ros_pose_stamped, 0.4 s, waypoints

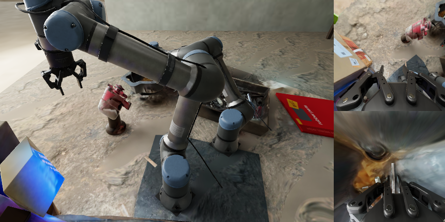R 766 -385 80, 7 -5 -100, -65 -76 0, 24. L 372 387 514, 16 -4 -99, -10 -99 2, 61. Camera -307 589 892, 55 -56 -62, -72 -69 -1
right_pose: {position: {x: 0.7664, y: -0.3853, z: 0.0803}, orientation: {x: 0.938, y: -0.343, z: 0.041, w: 0.014}}
right_gripper: {position: 0.0244}
left_pose: {position: {x: 0.3720, y: 0.3871, z: 0.5140}, orientation: {x: 0.995, y: -0.048, z: 0.083, w: 0.015}}
left_gripper: {position: 0.0613}

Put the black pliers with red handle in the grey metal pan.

right_pose: {position: {x: 0.6673, y: -0.3808, z: 0.2065}, orientation: {x: 0.938, y: -0.330, z: 0.104, w: 0.039}}
right_gripper: {position: 0.0470}
left_pose: {position: {x: 0.3720, y: 0.3872, z: 0.5141}, orientation: {x: 0.995, y: -0.048, z: 0.083, w: 0.016}}
left_gripper: {position: 0.0624}
